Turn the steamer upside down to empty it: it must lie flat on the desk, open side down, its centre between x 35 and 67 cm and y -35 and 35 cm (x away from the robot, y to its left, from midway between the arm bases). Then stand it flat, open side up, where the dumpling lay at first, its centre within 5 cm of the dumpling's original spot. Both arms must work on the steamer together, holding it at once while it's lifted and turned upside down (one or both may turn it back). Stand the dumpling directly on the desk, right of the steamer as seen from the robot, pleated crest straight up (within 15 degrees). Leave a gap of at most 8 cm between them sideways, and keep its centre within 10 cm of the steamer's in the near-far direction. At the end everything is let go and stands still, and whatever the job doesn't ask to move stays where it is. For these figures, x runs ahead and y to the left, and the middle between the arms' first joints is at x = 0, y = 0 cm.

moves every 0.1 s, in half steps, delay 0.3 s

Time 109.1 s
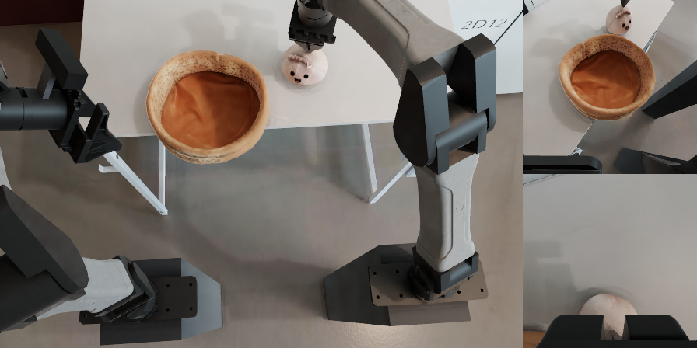C572 R520679370511592537597499474000 L436665323562571533557488419074

R506518518
R508518524
R514518532
R519518536
R519522533
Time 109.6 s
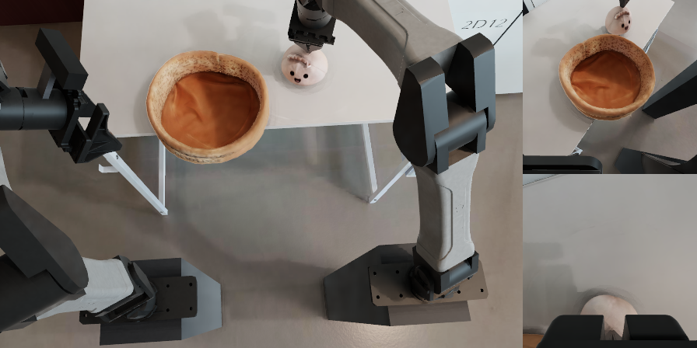C572 R520680371511592538597500474000 L436665323562571533557488419074

R518522531
R514522522497494500500
R512522516496494501500
R506520508494494499500
R501518504496494501500
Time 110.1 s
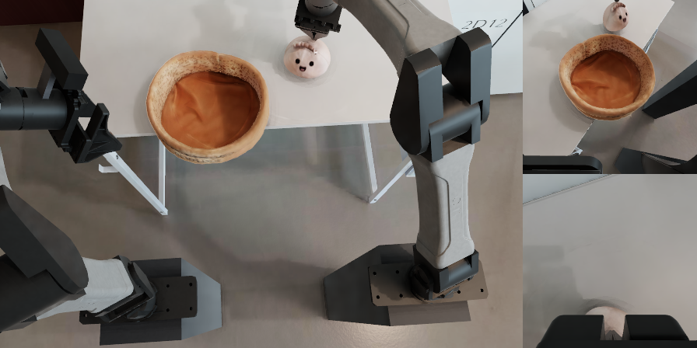C572 R523680378511591540596500472000 L436665323562571533557488419074

R500508503496494501500
R501500502496494501500
R502488503496494501500
R502476503496496501500
R499456496496496501500
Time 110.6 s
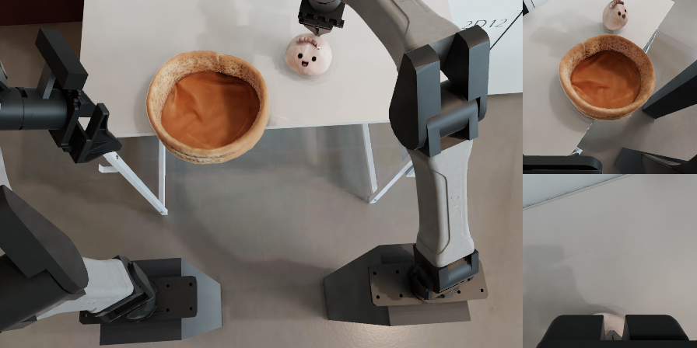C572 R525681381512591540596500473000 L436665323562571533557488419074

R496440488496496501500
R491436460494496502530
R486440433493496500530
R481454400490496500540
R473446381496496501532
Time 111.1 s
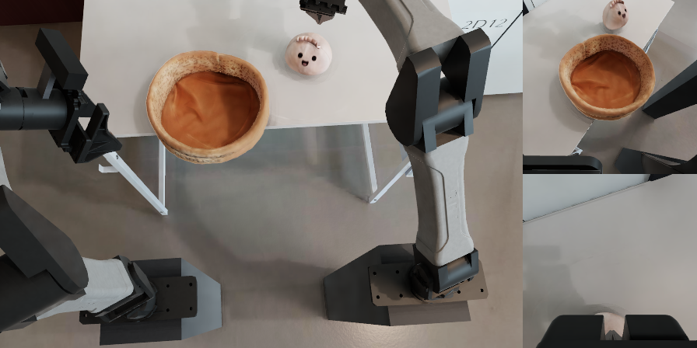C572 R525673383511590541596501473003 L436665323562571533557488419074

R472442394501498502536
R476448419505500504519
R487464458508502504506
R499484478
R504490492
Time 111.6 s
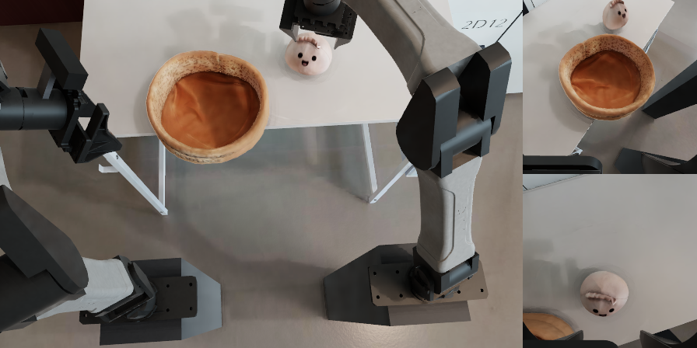C572 R522667366512593535597497476068 L436665323562571533557488419074

R503488498
R502484499507500502500
R502484499507500502500
R500484500
R498486501
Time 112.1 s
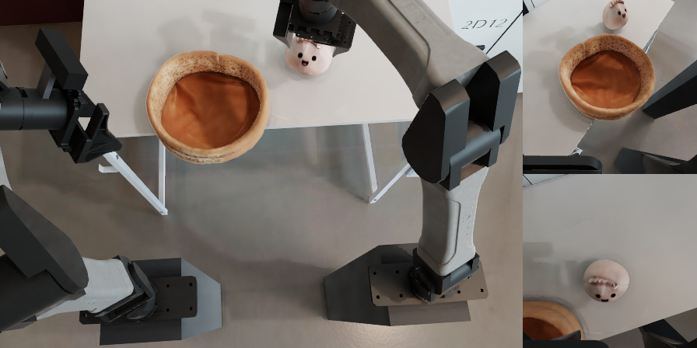C572 R520665361511593536597498475074 L436665323562571533557488419074

R498492501
R498498501
hold
R500504500
hold
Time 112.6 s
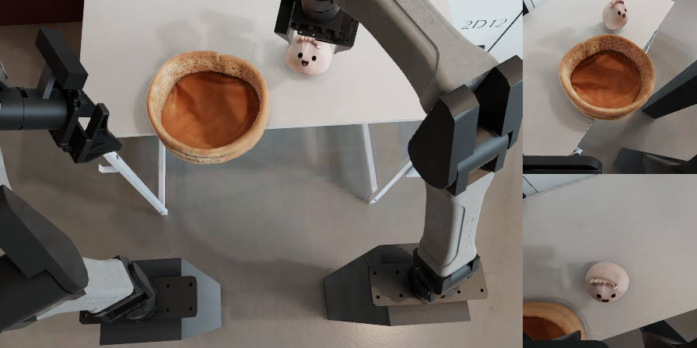C572 R520662361510591539597500475074 L436665323562571533557488419074

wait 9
L507508480486490508500
L517514458471480514500
L528524457458464528500
L534526465452450540500
L540532483460436547500
L542538497469422550500
L548544505489412545500
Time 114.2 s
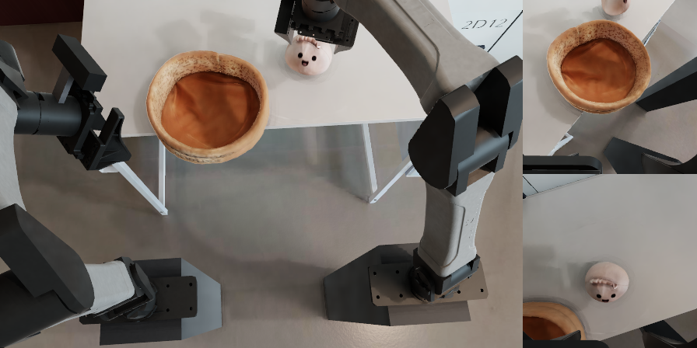C572 R520662361510591539597500475074 L441667317555579527564481425074

L554542513507406540500
L560540518526404528500
L565536525539404516500
L568536529547412503500
L570536531551418492500
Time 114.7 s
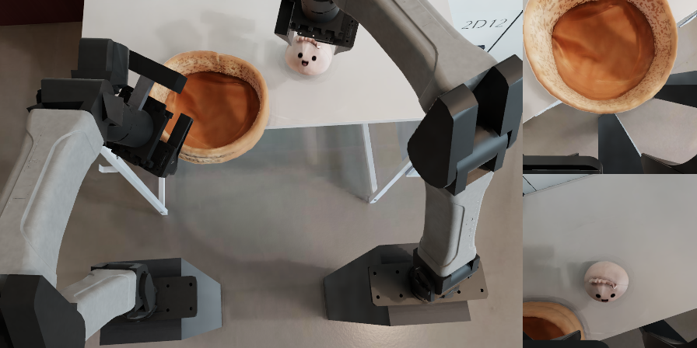C572 R520663361511592538597499475074 L455676312522594525588492453074

L563538536545440487500
L556538536537460486500
L531534542523476491500
L512536541509486496500
L504524539504492499500
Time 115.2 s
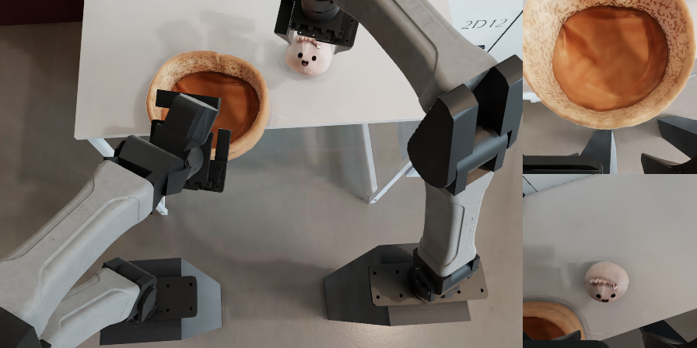C572 R520663361510592539597500475074 L469687310504588547599502487074

L503512538504496499500
L504500539506498498500
L506492542508500497500
L510486545509500496500
L513484548509502496500
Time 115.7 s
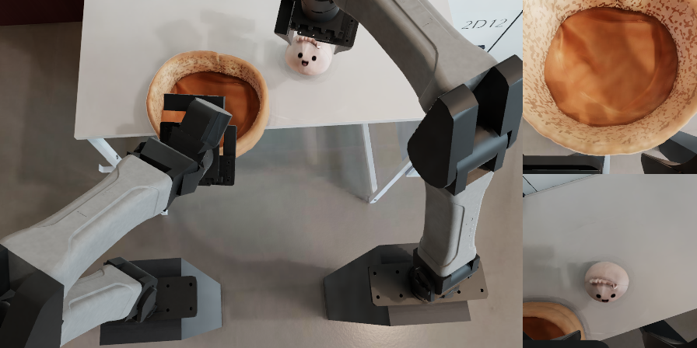C572 R520663361510592539597500475074 L471694315501587549600502495074

L513486545508502494500
L512488543506502495500
L512488533506504495500
L513488525506504495500
L511488519506504495500
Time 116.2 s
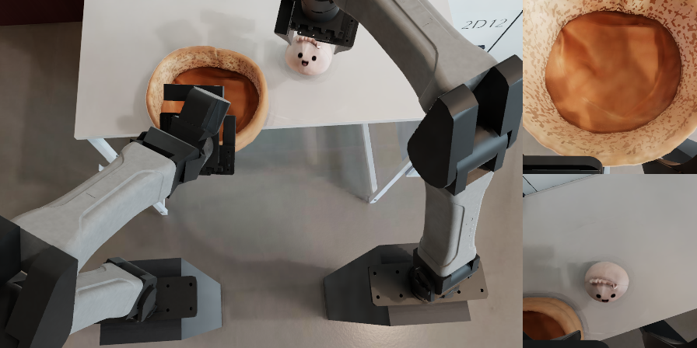C572 R520663361510592539597500475074 L470694320500587550600502496074

L510488517505502496500
L510488517505502496500
L510488517505502496500
L508490514
L505494511
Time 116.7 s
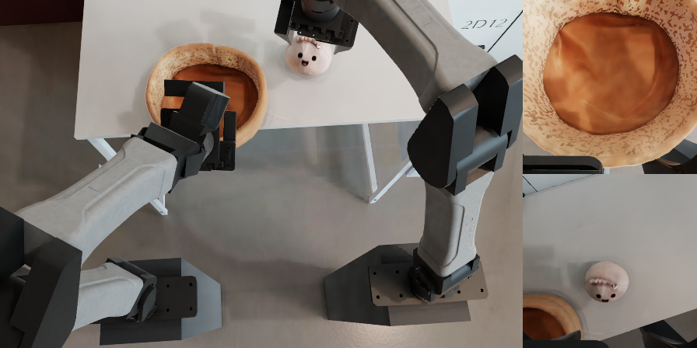C572 R520663361510592539597500475074 L471694322501586550600502496074

L502498506
hold
hold
hold
hold
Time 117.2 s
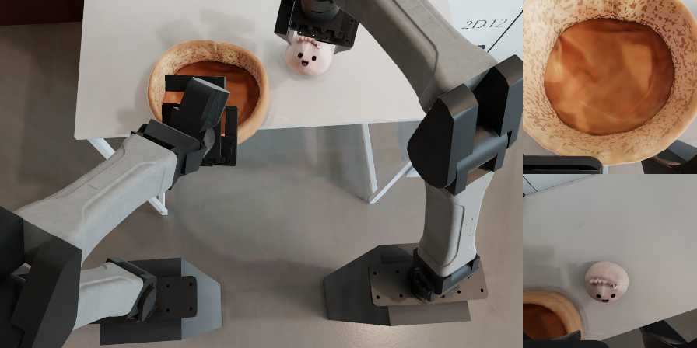C572 R520663361510592539597500475074 L472692323502585552600500495074

R505494494 L494498472497500502500
R512488489 L488498447494500505500
R524480478 L474484427491508504500
R535474467 L458476412486514505500
R552466452 L440464420484524505500
R560460449 L429456433482536503500
R561462448 L422450450488540501500
R557468449 L429440467496546498500
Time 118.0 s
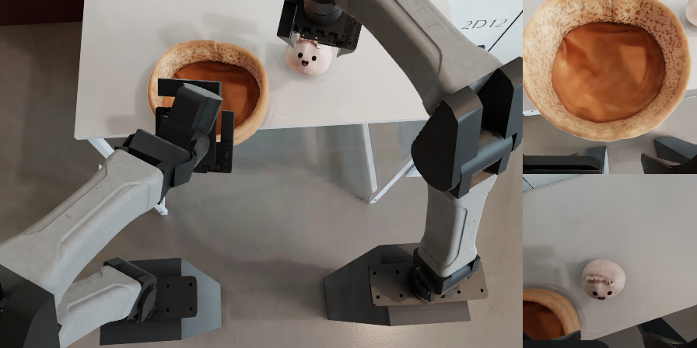C572 R522662359511592538597499475074 L470686319506584554600499491074

R546478454 L445438478508544497500
R539482462 L454444481512542499500
R527486473 L463458480510530500500
R522490479 L465464483507518500500
R514492485 L481480484503510500500
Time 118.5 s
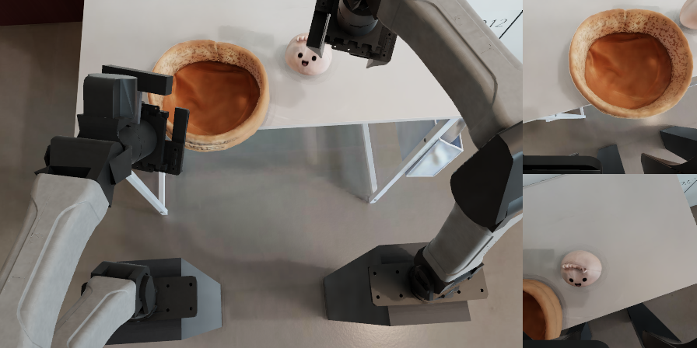C572 R532657350512592538596499474074 L453673317514582555597499477074

R511494487 L495492484497508500500
R507494490 L507502480494508499500
R507494490 L507504480494506499500
R507494490 L506504481494504499500
R507494490 L504504482
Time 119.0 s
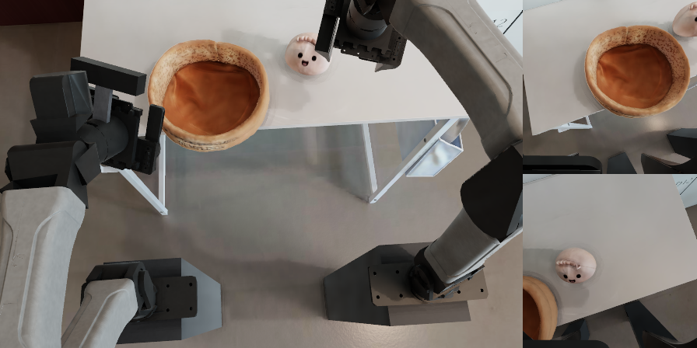C572 R535656348511592538597499474074 L447667318518578560596501471074

R507494492 L504502485
R502496496 L503500490
L501500494
hold
hold
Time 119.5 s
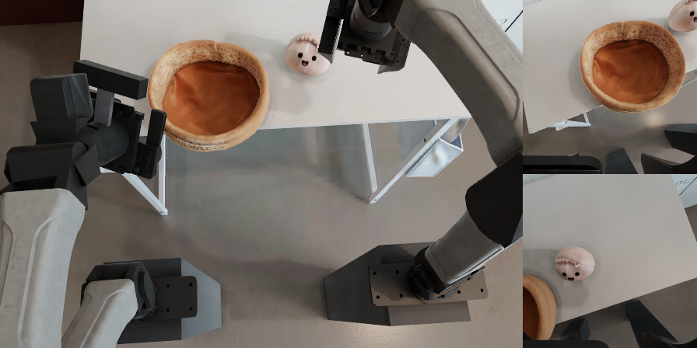C572 R536655347511592538597499475074 L447668316519579558595500468074

hold
hold
hold
hold
hold
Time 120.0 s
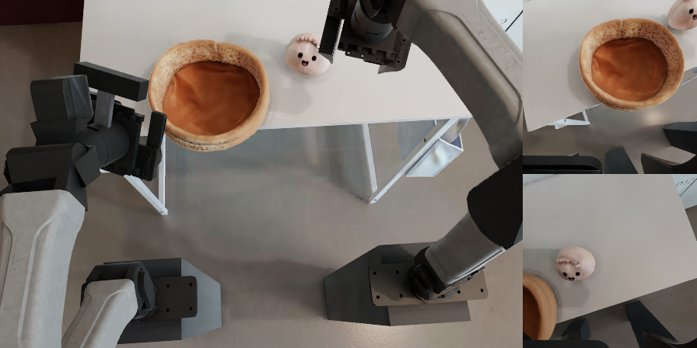C572 R536655347510592539597500475074 L448668315520580557595500468074

hold
hold
hold
hold
hold
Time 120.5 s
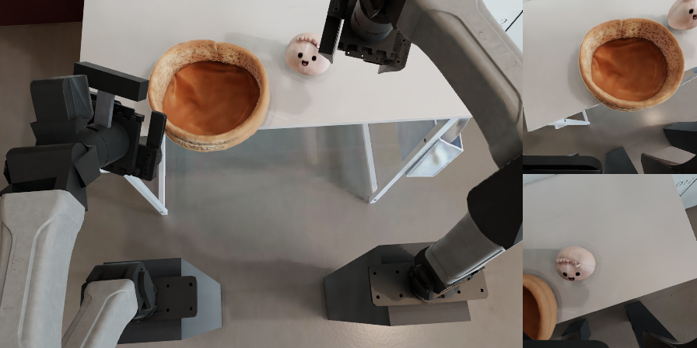C572 R536655347510592539597500475074 L448668315520580557595500468074

hold
hold
hold
hold
hold
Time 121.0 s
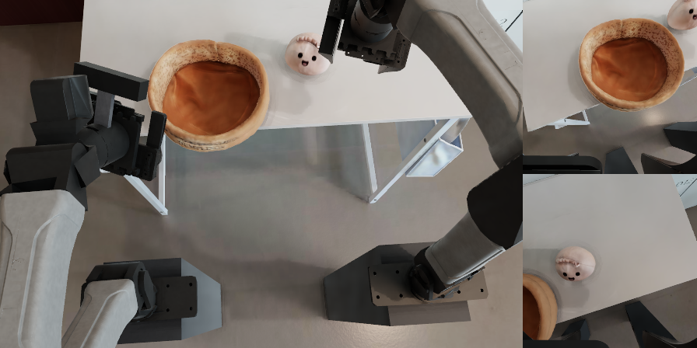C572 R536655347510592539597500475074 L448668315520580557595500468074

done
